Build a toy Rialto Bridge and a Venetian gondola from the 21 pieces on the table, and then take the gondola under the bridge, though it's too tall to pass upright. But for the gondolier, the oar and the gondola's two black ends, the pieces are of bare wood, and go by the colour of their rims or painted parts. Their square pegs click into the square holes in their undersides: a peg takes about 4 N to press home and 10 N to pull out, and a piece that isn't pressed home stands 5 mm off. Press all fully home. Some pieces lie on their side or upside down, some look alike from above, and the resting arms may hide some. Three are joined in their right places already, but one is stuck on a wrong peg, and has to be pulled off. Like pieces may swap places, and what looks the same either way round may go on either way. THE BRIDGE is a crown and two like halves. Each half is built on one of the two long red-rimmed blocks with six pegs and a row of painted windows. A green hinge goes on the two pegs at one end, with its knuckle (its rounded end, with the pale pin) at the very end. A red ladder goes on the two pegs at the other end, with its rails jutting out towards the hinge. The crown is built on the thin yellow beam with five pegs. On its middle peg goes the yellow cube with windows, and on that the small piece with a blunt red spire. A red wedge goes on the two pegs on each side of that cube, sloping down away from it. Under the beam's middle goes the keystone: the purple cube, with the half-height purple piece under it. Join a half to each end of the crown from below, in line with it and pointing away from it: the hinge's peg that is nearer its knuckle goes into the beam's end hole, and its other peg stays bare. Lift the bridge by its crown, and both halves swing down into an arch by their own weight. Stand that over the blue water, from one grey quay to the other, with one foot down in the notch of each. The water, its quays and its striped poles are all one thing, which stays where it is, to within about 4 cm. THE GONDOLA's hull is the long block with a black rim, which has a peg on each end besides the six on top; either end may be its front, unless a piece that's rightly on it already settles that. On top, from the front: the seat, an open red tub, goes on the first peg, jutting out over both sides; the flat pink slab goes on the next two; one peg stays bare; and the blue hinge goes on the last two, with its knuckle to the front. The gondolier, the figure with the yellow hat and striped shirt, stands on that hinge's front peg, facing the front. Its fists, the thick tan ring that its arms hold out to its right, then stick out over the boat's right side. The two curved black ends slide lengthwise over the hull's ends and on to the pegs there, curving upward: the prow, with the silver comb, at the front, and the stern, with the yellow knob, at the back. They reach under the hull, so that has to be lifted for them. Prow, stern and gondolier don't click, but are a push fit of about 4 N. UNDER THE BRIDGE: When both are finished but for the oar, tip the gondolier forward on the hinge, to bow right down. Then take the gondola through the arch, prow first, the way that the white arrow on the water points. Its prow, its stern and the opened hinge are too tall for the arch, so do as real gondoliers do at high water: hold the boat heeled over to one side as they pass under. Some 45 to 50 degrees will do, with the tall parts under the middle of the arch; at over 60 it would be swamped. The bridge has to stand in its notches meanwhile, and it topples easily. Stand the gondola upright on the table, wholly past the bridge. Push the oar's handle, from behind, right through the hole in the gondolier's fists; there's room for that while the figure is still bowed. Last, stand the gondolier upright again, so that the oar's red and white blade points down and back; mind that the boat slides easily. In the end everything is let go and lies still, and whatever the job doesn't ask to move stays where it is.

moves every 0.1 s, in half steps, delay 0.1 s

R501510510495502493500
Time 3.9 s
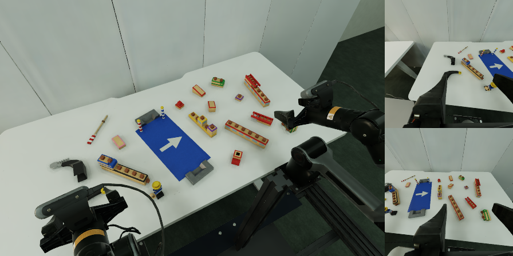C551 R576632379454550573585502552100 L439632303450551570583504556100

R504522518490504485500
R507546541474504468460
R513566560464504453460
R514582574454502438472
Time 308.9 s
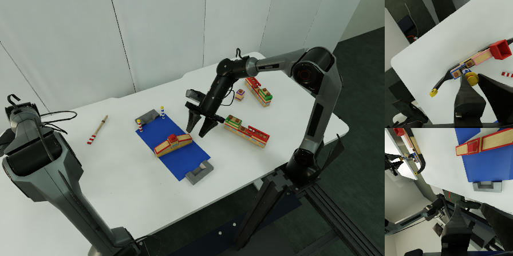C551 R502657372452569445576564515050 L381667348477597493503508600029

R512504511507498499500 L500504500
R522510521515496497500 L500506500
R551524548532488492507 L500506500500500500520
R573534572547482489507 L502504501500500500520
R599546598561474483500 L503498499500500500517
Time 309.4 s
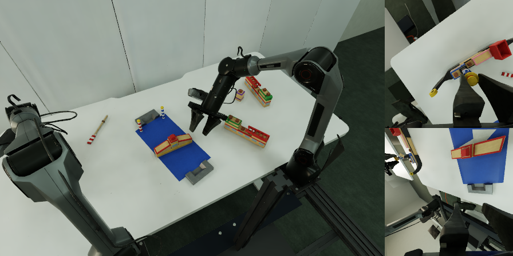C551 R507659376456575450576560523055 L381667348477597494503507600039

R615554615571468479500 L504486500
R624558623572460473500 L507472499
R627558626570456468500 L511462501
R620556618559454466500 L510456503
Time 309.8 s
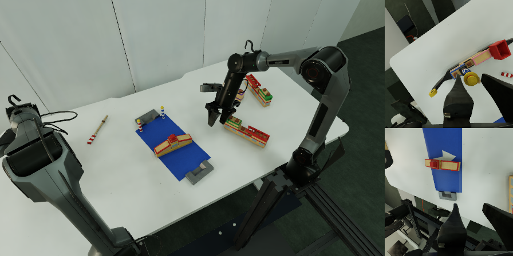C551 R525668393474593473575537555057 L381667348477597494503507600048

R611554611551456464500 L510458503
R585548585539464471500 L508470502
R565548565527472476500 L506480501
R538538539517482486500 L505486503
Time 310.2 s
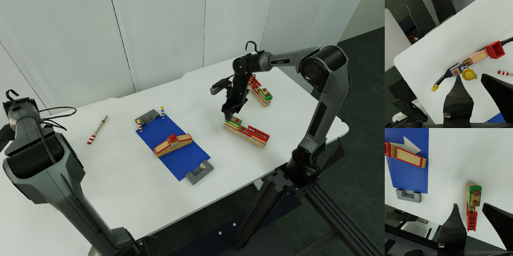C551 R542676409495600495563507577057 L382663348476597494503507600048

R518528521508490493500 L504486505
R507518508504496497500 L504486505
R503510504 L505486503
R503506504 L504488502
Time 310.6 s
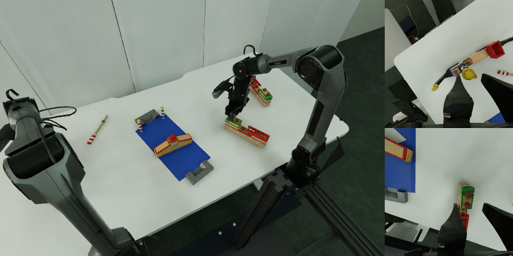C551 R545680412500600499559501581057 L382662348476597494503507600048

R503506504 L504488502
R503506504 L504488502
R503504504 L504488502
R503504504 L504488502
R503504504 L503488504
R503504504 L503492504
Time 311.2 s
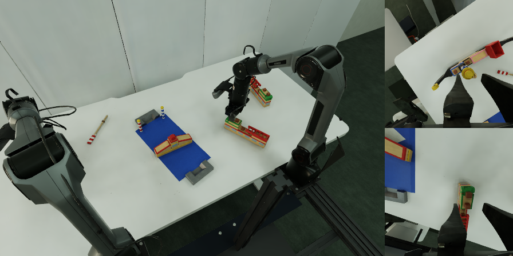C551 R545680412500600498559501580057 L382661348476597494502507600048

R503504504 L501496503
R501504503
R502504501
hold
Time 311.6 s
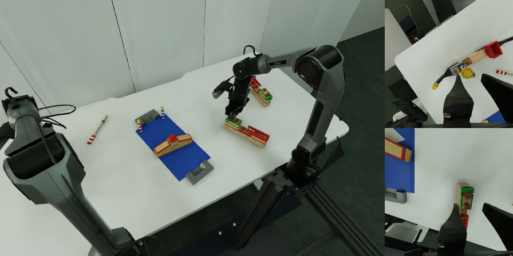C551 R545680413500600499559501581057 L382661348476597494502507600048

hold
hold
hold
R500508500
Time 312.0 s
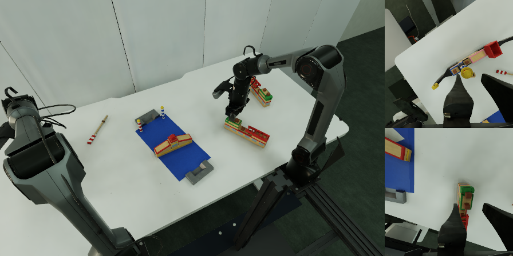C551 R545680413500600499559501581057 L382661348476597494503507600048

R500514500
R499528502
R499540502
R498552504
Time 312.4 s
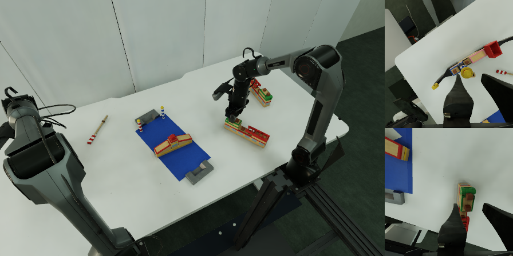C551 R545683413500600499559501581057 L382661348476597494503507600048

R498558504
R498552504
R500544504
R501528503
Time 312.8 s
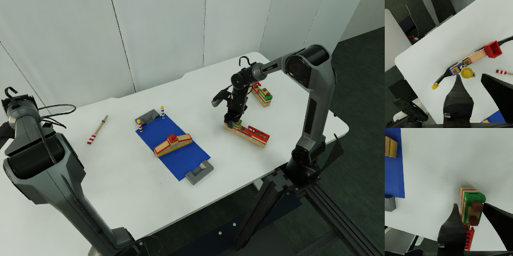C551 R545693413500600499559501581057 L382661348476597494503507600048

R499516502
R499506502502500501460
R499504502502500501460
R500502500502500501460
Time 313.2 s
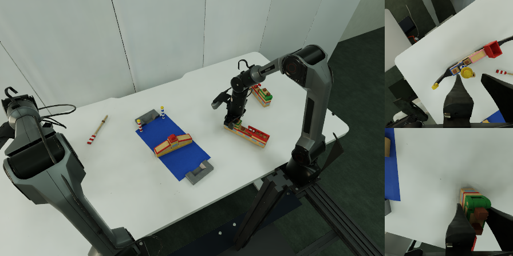C551 R545695413500600500559501581037 L382661348476597494503507600048

R500500500500500500469
R500502500500500500469
R500502500500500500469
R500494500
R500488500
R491478504500508500490
R481468510500514500490
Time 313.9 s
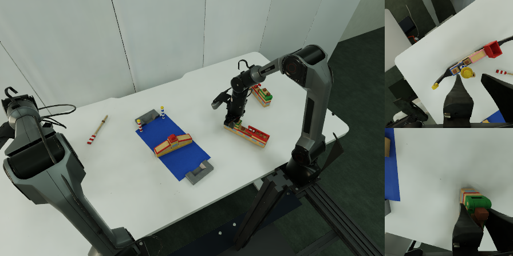C551 R545695413500600500559501581031 L382661348476597494503507600048

R467464518502524501490
R458464523502530501490
R458476518500528500490
R465486515498526499490
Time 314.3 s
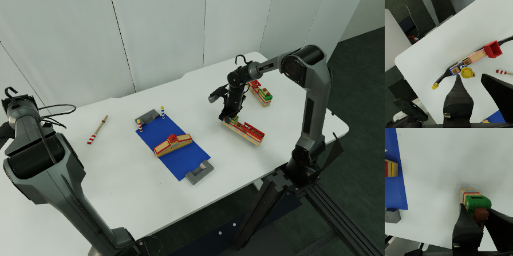C551 R541691417499600501568500573031 L382661348476597494503507600048

R478492506498516499490
R488494500498508499490
R492494498
R493492496
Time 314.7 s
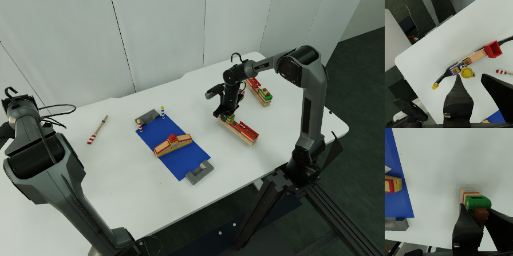C551 R538691419499600501575500567031 L382661348476597494503507600048

R493492496
R495492497
R495492497
R494490499
R494490499
R495492497
R495492497
R495492497
R495492497
R495492497
R494492499
R496494500
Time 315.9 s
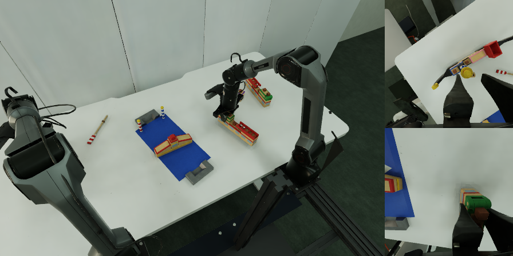C551 R538691418500600500574500567031 L382661348476597494503507600048

R496494500
R498496499
R497496501
R497496501
R497496501
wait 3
R500502500
R500506500
R500514500
R500522500
R501528498499500502490
R502532496
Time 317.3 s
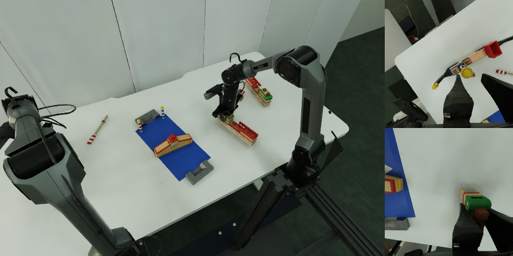C551 R537691418500600500574500567031 L382661348476597494503507600048

R502526496
R501520498
R503514499499502502519
R503512499499502502519
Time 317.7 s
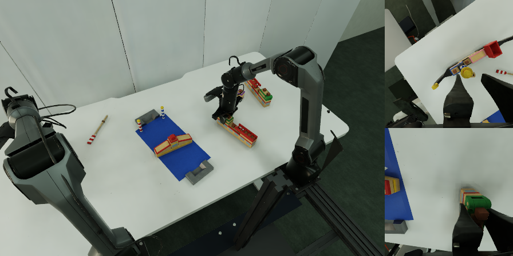C551 R537694418500600500574500567032 L382661348476597494503507600048

R503510499499500502516
R502510496
R502510496
R502510496
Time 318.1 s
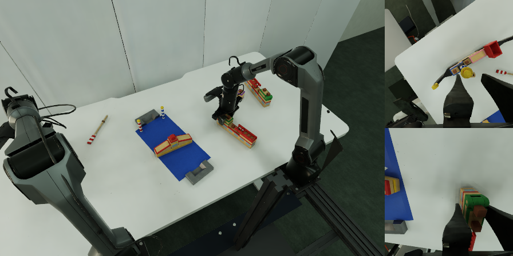C551 R537694418500600500574500567049 L382661348476597494503507600048

R501510498
R502498496
R504488497
R507462499
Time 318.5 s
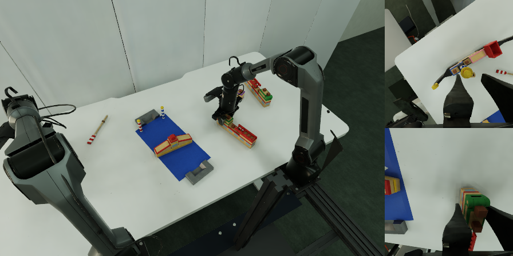C551 R537694418499600500574501567049 L382661348476597494503507600048

R510438503500502500500
R530422516502508501508
R549416531505512503508
R583426552509518505505
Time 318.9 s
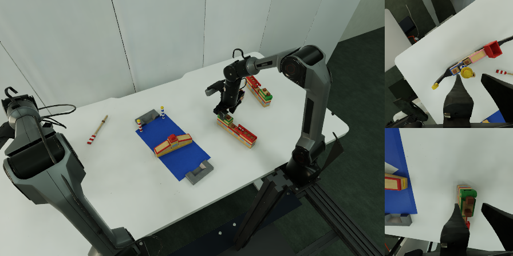C551 R539684420498600501575500566054 L382661348476597494503507600048

R607438567512520507500
R627458581516524509500
R637472584516526509500
R640488586517526511500
